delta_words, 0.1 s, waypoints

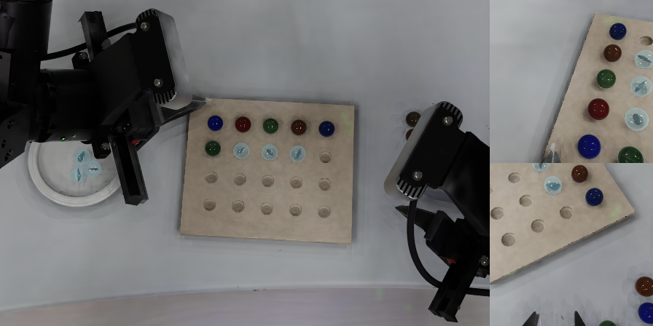R 133 655 174, -59 74 34, 50 0 86, 20. L -54 674 267, 80 55 23, 27 1 -96, 0. Camera 691, -1 95 30, 100 1 0

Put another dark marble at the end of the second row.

R right 51 up 8 away 33 tipnear 5 ccw 12 tipright 12 open 1 L left 1 down 4 near 1 tipaway 0
